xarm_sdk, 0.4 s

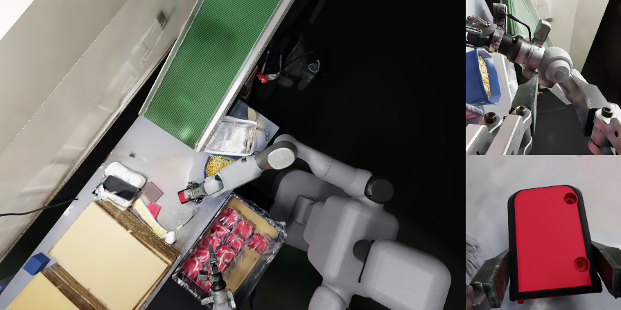R 675 123 48, 42 40 -82, 67 -74 -1, 72. L 473 266 261, 55 -83 8, -18 -3 98, 30. Camera 499 -93 1322, 3 -6 -100, -93 -37 0
right.set_servo_cartesian([675.1, 122.7, 48.3, -179.0, -35.3, 41.7])
right.set_gripper_position(693)
left.set_servo_cartesian([472.8, 266.4, 261.3, 85.6, -9.7, 34.2])
left.set_gripper_position(287)

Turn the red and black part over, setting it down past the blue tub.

right.set_servo_cartesian([678.4, 121.6, 36.3, -179.7, -35.1, 42.1])
right.set_gripper_position(299)
left.set_servo_cartesian([470.7, 269.3, 260.7, 85.9, -9.6, 34.3])
left.set_gripper_position(293)
